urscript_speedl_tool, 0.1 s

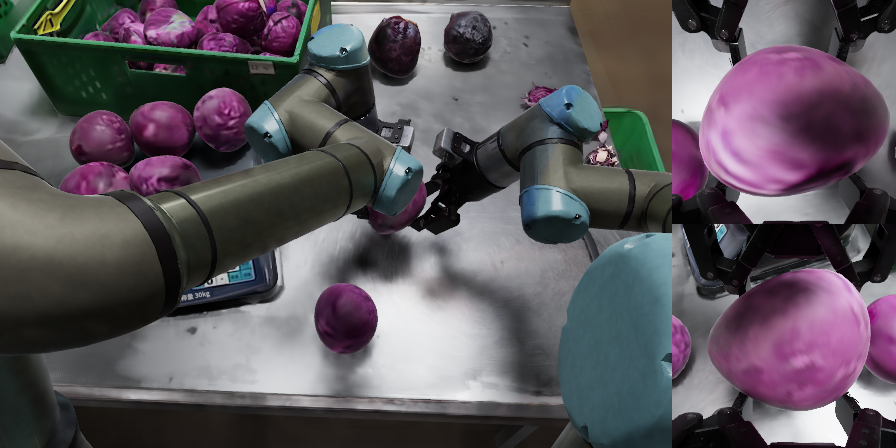R 121 734 519, -53 83 14, 27 1 96, 70. L 35 731 542, 16 99 -5, -27 0 -96, 81. Camera 859, -3 83 56, 100 3 0

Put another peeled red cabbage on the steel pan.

speedl(in_tool([0.053, -0.003, 0.016, 0.03, -0.02, -0.10]), a=5) # right
rq_move(52) # right
speedl(in_tool([-0.045, 0.013, -0.023, 0.02, 0.01, -0.12]), a=5) # left
rq_move(22) # left
